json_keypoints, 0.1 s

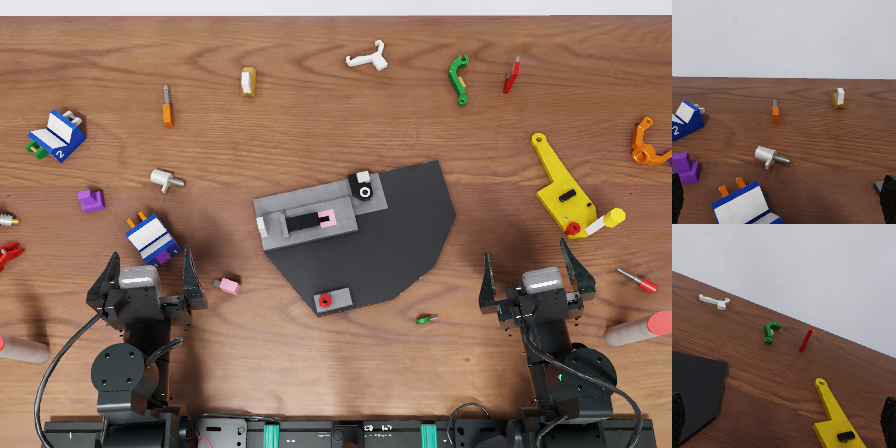R 244 -231 185, 99 10 -7, 12 -94 32, 95. L 242 274 170, 99 10 -13, 9 -99 -4, 95. Camera 41 24 908, 32 0 -95, 0 -100 0
{"right": {"points": [125.3, -243.3, 193.5, 237.7, -177.2, 166.5, 251.2, -285.4, 203.2]}, "left": {"points": [123.7, 262.1, 184.8, 247.6, 216.7, 167.6, 236.7, 331.1, 171.6]}}

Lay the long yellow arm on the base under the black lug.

{"right": {"points": [125.3, -243.6, 195.9, 237.8, -177.9, 168.7, 251.0, -286.7, 203.5]}}
